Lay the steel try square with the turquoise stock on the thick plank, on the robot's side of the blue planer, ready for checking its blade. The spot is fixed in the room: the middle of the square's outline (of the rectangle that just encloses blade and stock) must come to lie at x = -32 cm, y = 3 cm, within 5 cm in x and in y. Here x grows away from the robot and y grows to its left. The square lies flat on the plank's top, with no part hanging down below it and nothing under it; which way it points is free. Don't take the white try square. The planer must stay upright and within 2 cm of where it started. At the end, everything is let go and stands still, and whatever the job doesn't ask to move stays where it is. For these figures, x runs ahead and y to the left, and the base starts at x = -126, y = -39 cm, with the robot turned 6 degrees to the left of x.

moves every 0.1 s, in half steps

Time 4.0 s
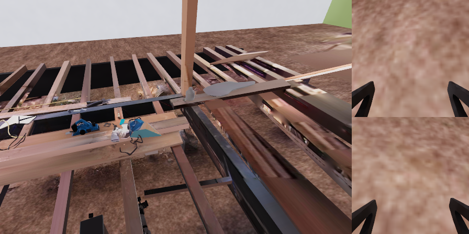C536 R399999544485564576592481534089e430973428 L269999494461565565592522533089e319973388

R479464499514498509500 B500500501
R456426499525494518500 L496496501
R446408497532492522500 L496496501
R448418492530492522500 L496498501
R447424487530492522500 L496498501
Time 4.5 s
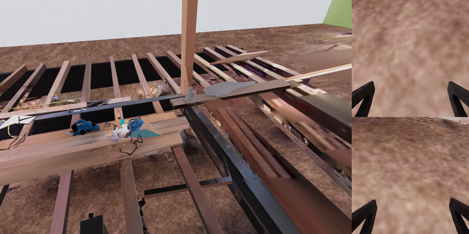C536 R389999544474541587592485535089e430976423 L269999494461565565592522533089e319973388

R447420489530492522500e478516466 L496498501
R447418487530492524500e473516469
R445416486532492524500
R449418483532492522500
R447422481530492522500
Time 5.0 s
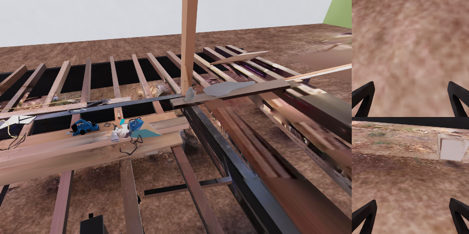C536 R377982542462509592592493538089e426978417 L269999494461566565592522533089e319973388

R453420478530492522500
R455418477531492520500
R456420473533492521500
R455422471532492522500e467504490
R457428467530492522500e466504490
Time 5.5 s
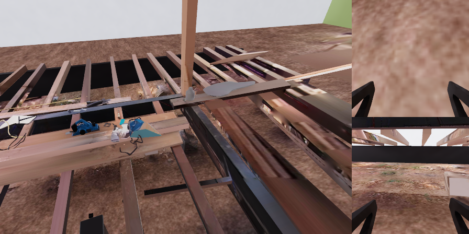C536 R366960536458475587590497543089e421979415 L269999494461566565592522533089e319973388

R455432465530490522500
R459432460531490520500
R460430458531492520500
R461428454533492521500
R462428452532492522500
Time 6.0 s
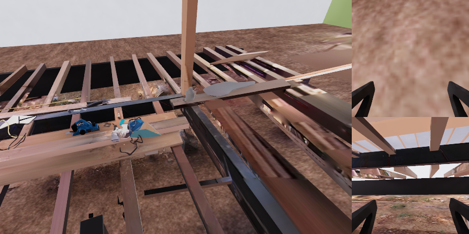C536 R357944525460445573587501549089e415979415 L269999494461566565592522533089e319973388

R465428449533492521500
R467428445533492521500
R470430442533492521500
R469432440532492522500
R470434436532492522500e459490508
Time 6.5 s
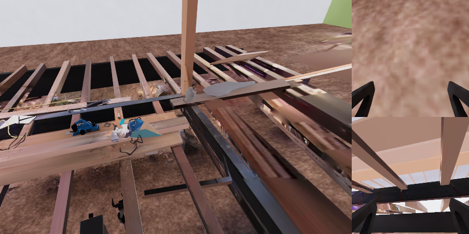C536 R350928510467421551583501555089e409977418 L269999494461566565592522533089e319973388

R473436435532492522500
R475436429533492521500
R472436426533492521500
R475436423535492521500
R477438423532492522500
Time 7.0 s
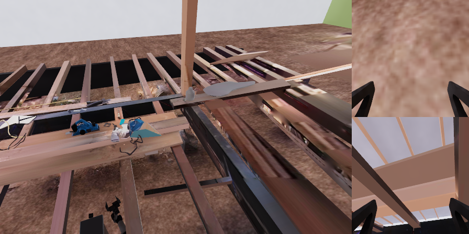C536 R343914492480405524579499561089e399974420 L269999494461566565592522533089e319973388

R481440425532492522500
R480440420532492522500
R480442420532492522500
R481440418534492523500
R487462453520496516500
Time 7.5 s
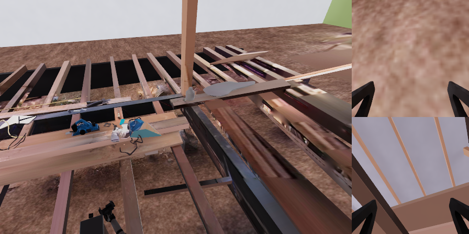C536 R338901473497400496576495565089e389968423 L269999494461566565592522533089e319973388

R497482486506498507500
R503496499
hold
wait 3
B500501494
B499502489
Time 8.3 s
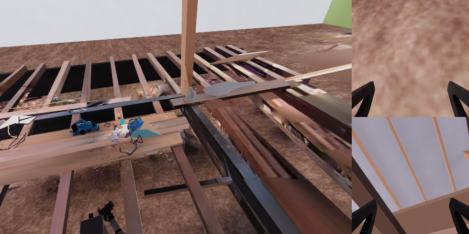C536 R338900472498400495575495565089e388967423 L269999494461566565592522533089e319973388

B498503484
B498504482
B497505481
B497505481
B497505481
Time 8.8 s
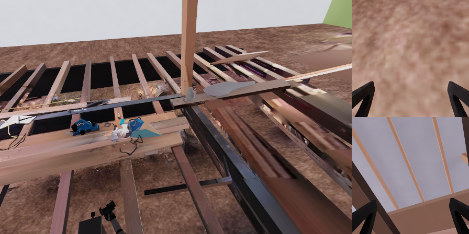C536 R342900473498400495578495562089e389967422 L274999498464566566593522529089e319973390

B497505481
B497505481
B497505481
B497505480
B497505481
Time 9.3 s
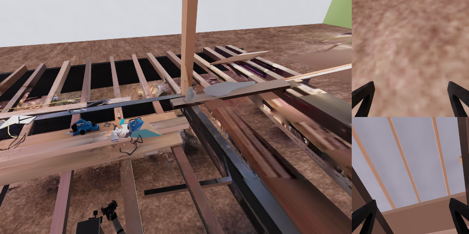C536 R345900474498400495581495558089e390967421 L279999503468566568595522524089e319973392

B497505481
B497505481
B497504481
B497504481
B497504481
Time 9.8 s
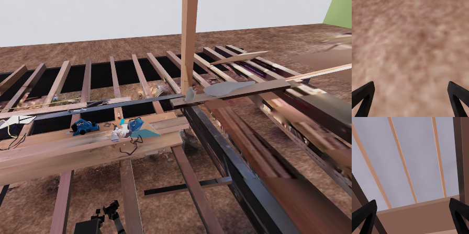C536 R349900475498400495584495554089e391967419 L284999507471566570596522519089e318973394

B497505481
B497505481
B497505481
B497505481
B497505481
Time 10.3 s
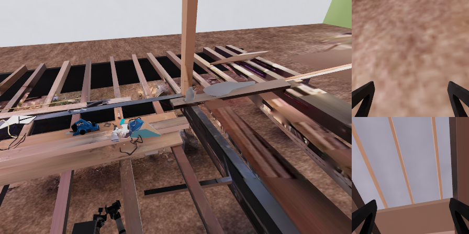C536 R353900475497400495587495549089e392967418 L290999511475566571597522514089e318973397

B497505481
B497505481
B496505480
B496504480
B496504481
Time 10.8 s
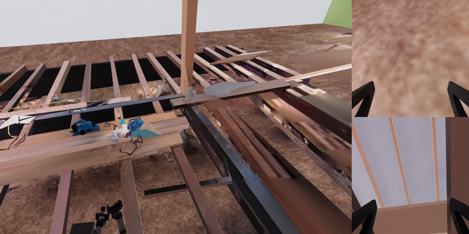C536 R357900475497400495589495545089e393967416 L296999514478566572597522509089e318973399

B497504481
B497505481
B497505481
B497505481
B497505481
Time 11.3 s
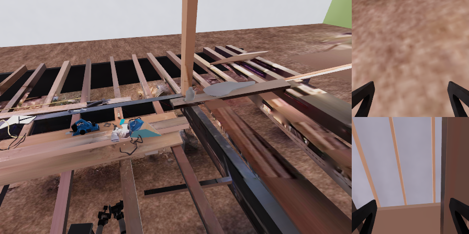C536 R361900476497400496592495540089e394967414 L302999517482566573597522504089e318973401

B497504481
B497504481
B497504481
B497505481
B497505481
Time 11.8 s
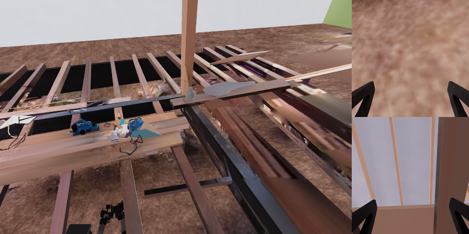C536 R365900476497400496593495535089e395967413 L308999520486566574598522499089e319973403

B497505481
B497505481
B496504481
B496504481
B496504481
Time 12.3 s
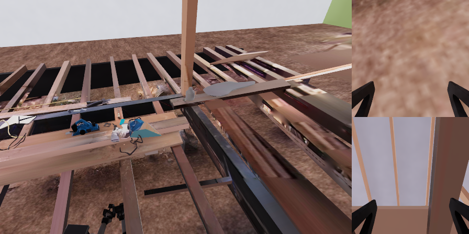C536 R369900475497400496595495530089e396967411 L314999523490566575597522494089e319973405

B497505481
B497505481
B497505481
B497505481
B497504481
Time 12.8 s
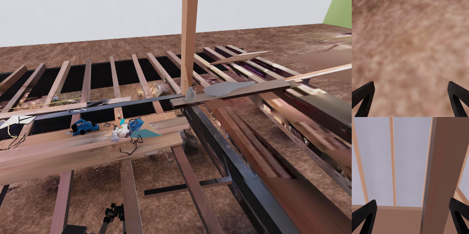C536 R373900475496400496597495526089e396967409 L321999525493566575597522489089e319973407

B497504481
B497504481
B497504481
B497505481
B497505481
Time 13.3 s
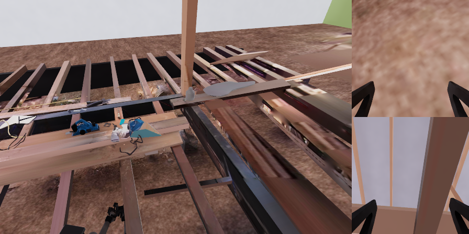C536 R377900474496400496598495521089e397967408 L328999527497566575596522484089e320973410

B496505481
B497504481
B497504481
B497504481
B497504481
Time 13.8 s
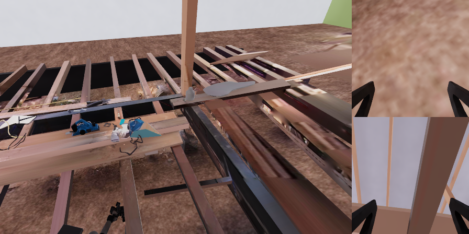C536 R381900473496400496599495516089e398967406 L334999529501566575595522480089e321973412

B497505481
B497505481
B497505481
B497505481
B497504481
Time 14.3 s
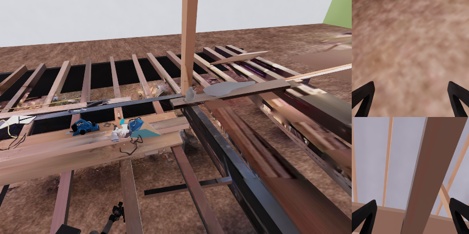C536 R385900472496400497599495511089e398967404 L341999530505566575594522475089e321973414

B497504481
B497505481
B497505481
B498504487
B499502492
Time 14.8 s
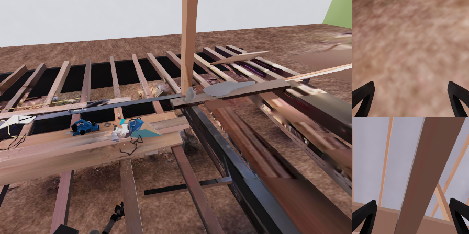C536 R388900470496400497600495506089e398967402 L347999530509566575593522470089e322973415

hold
hold
hold
hold
R485476511500496500500
R467454523499492498500
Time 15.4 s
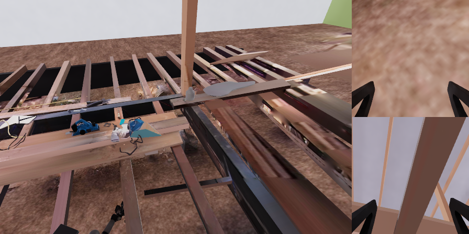C536 R388898472495400497600495507089e398966403 L348999530509566575593522470089e323973415

R457438529499488496500
R471458516501492497500
R471462514499492496500
R462454519498492494500 Le513506494
R450442520498490494500 Le513506494
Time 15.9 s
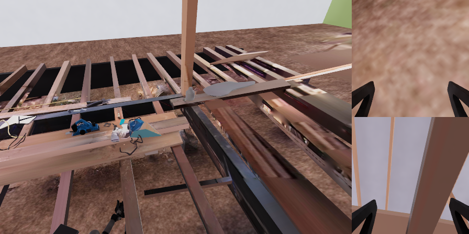C536 R380886477494400498599494514089e397961409 L347999531508565576593523470089e323973415

R466458513501492496500
R463460508500492494500 L502506493
R456456514498492492500 L501504496
R446446515499490492500
R462458506503494495500e504472524
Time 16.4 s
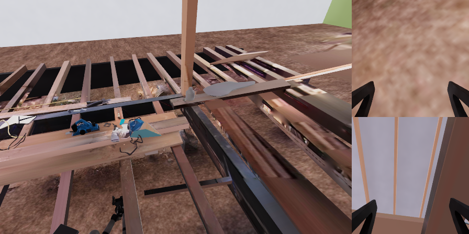C536 R371874480491400498597490521089e395954414 L348999531509565575593522470089e324974415

R463458503500494494500e507474521
R454456506498492492500
R443446506499490490500
R462462506500494494500 Le511504494
R462460500502494493500 Le511504494
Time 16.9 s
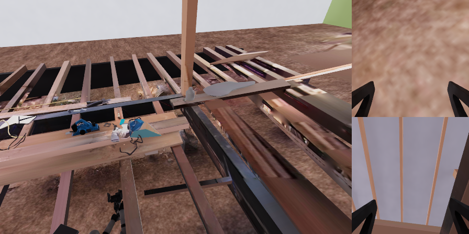C536 R362864481486401498595486526089e395947419 L348999531509565576593522470089e325974415

R453456503499494492500
R442446502499492490500e502458525
R460458494502494493500e509466520
R463460495500496494500
R456458501498496492500
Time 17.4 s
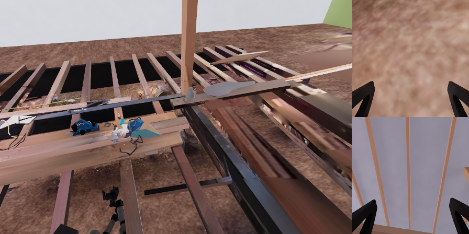C536 R352854482480402498593480530089e394940423 L348999531509565576593522470089e325974414

R445448499499494490500
R461456489502496493500
R463458491500496494500e505462515
R456454495499498492500e506454517
R448442494499496490500
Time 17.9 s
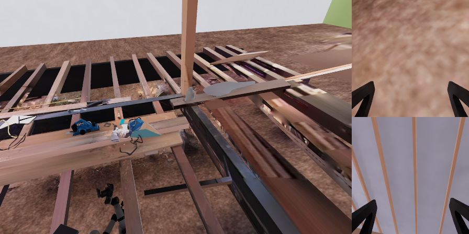C536 R342842481474403498591475533089e393931427 L348999531509565576593522470089e325974414

R467460494500498494500
R475454493
R470446497499500496500e497450511
R463434497498500494500e498440513
R475450487
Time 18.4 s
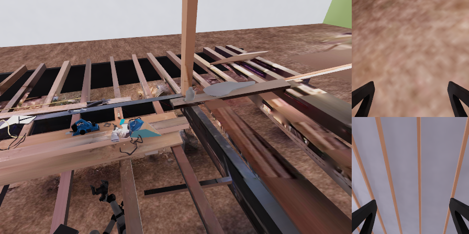C536 R334829479472404497590473534089e391919429 L348999531509565576593522470089e325974414

R482436491 L489466485497492499500
R483414493496502499500 L478432471494486500500
R489388478499504504500 L474412471496482499500
R489382459504502507500 L473416469496482499500e513510483
R498386461501502508500 L470420466494480500500e521508487
